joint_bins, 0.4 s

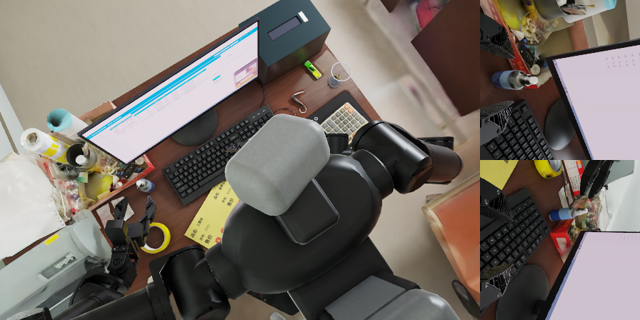R joints 25 -42 37 -133 -9 18 0, 248 24 118, 55 71 -44, 79 -62 0, 59. L joints 32 107 -47 -120 59 -43 20, 297 321 137, 71 -41 -57, -50 -87 0, 60. Camera 63 93 1232, 15 -9 -98, -54 -84 0

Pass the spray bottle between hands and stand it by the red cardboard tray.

done
